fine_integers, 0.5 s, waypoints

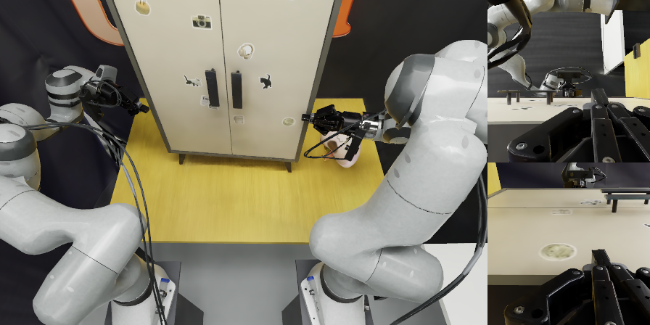R 480 -227 408, 23 97 -2, 1 2 100, 0. L 530 308 407, -49 -87 -3, 0 3 -100, 0. Camera -153 -26 1139, 53 0 -85, -1 -100 -1
47999,-22739,40756,2516,21296,20791,44,53012,30820,40730,-4983,-19658,19014,0

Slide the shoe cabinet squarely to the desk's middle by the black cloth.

47466,-22392,40726,2498,21356,20777,11,53520,30727,40922,-4822,-19809,19214,3
